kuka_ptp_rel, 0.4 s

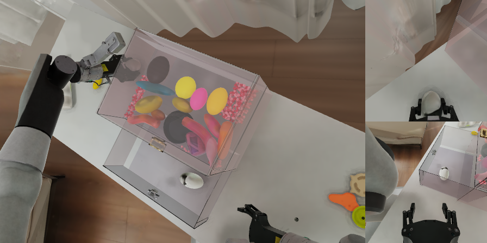R joints -17 70 -45 -125 12 5 22, 129 -69 122, 4 78 -63, 100 -5 1, 68. L joints -53 26 55 -24 0 7 -51, 564 328 27, 31 -28 -91, -85 -51 -13, 49. Camera 300 -198 847, 10 38 -92, 5 -93 -37

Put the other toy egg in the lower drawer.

R: GRIP(69.4)
L: PTP_REL {A1 5.04, A2 12.92, A3 -1.66, A4 -24.70, A5 -2.20, A6 10.96, A7 -3.40}
L: GRIP(6.3)
